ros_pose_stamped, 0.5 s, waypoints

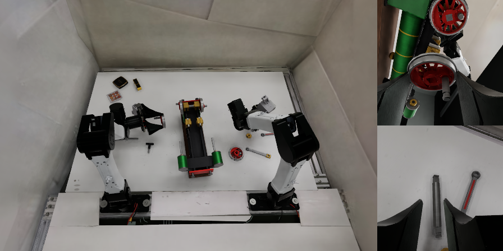R 372 -312 71, 48 -80 -37, -86 -51 -2, 32. L 342 170 123, 33 -94 -11, 37 2 93, 66. Camera -178 44 953, 51 0 -86, -1 -100 0
right_pose: {position: {x: 0.3717, y: -0.3120, z: 0.0707}, orientation: {x: 0.716, y: -0.416, z: 0.490, w: 0.271}}
right_gripper: {position: 0.0320}
left_pose: {position: {x: 0.3421, y: 0.1702, z: 0.1227}, orientation: {x: 0.700, y: 0.258, z: -0.008, w: 0.666}}
left_gripper: {position: 0.0657}

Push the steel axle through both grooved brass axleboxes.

right_pose: {position: {x: 0.3682, y: -0.3120, z: 0.0666}, orientation: {x: 0.723, y: -0.412, z: 0.481, w: 0.275}}
right_gripper: {position: 0.0311}
left_pose: {position: {x: 0.3199, y: 0.1585, z: 0.1207}, orientation: {x: 0.693, y: 0.206, z: -0.038, w: 0.690}}
left_gripper: {position: 0.0512}
